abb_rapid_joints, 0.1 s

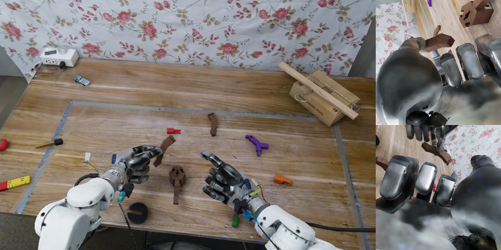R joints -30 -83 -79 -142 98 23 -23, 438 -53 224, 65 68 33, -38 -8 92, 34, tips 30 -137 246, 30 -180 245, 29 -143 144, 51 -138 138, 63 -148 117. L joints 74 7 7 -138 -14 64 4, 483 68 164, 39 -90 -17, 52 37 -77, 11, tips -38 159 225, -39 180 226, -14 157 133, 6 159 130, 23 168 117. Camera 36 -36 891, 60 4 -80, 6 -100 0
T_ROB_R: MoveAbsJ [-29.8,-83.2,-78.7,-142.3,98.3,22.9,-22.6], vmax, fine, tool0;
T_ROB_R: g_MoveTo 33.8;
T_ROB_R: Set_thumb [29.8,-136.7,246.0];
T_ROB_R: Set_index [29.7,-180.3,245.3];
T_ROB_R: Set_middle [28.6,-142.8,144.4];
T_ROB_R: Set_ring [50.8,-138.5,137.7];
T_ROB_R: Set_little [63.1,-148.3,117.0];
T_ROB_L: MoveAbsJ [73.9,7.4,6.6,-137.9,-13.5,64.3,3.9], vmax, fine, tool0;
T_ROB_L: g_MoveTo 11.3;
T_ROB_L: Set_thumb [-38.2,158.7,225.4];
T_ROB_L: Set_index [-38.9,179.9,226.0];
T_ROB_L: Set_middle [-14.1,157.2,132.9];
T_ROB_L: Set_ring [5.7,159.4,129.9];
T_ROB_L: Set_little [23.5,168.4,117.1];

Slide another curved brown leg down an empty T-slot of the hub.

T_ROB_R: g_MoveTo 36.2;
T_ROB_R: Set_index [29.7,-180.1,245.2];
T_ROB_L: MoveAbsJ [69.1,4.0,3.5,-142.1,-37.3,79.3,18.6], vmax, fine, tool0;
T_ROB_L: g_MoveTo 0.0;
